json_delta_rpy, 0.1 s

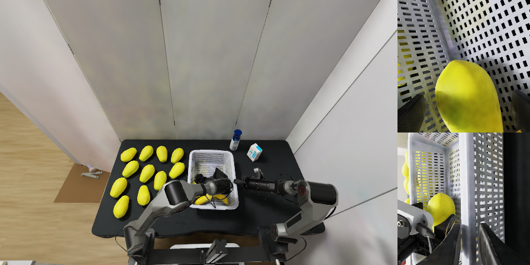R 260 -166 104, 38 76 -52, -3 -55 -83, 14. L 268 19 68, 41 39 -82, -34 -77 -54, 82. Camera -125 70 977, 64 -3 -76, -2 -100 3

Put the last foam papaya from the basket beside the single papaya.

{"right": {"grip": 0.05}, "left": {"position": {"x": 2.0, "y": 1.7, "z": -3.5}, "rotation": {"roll": 0.2, "pitch": -0.2, "yaw": 0.1}, "grip": 0.83}}
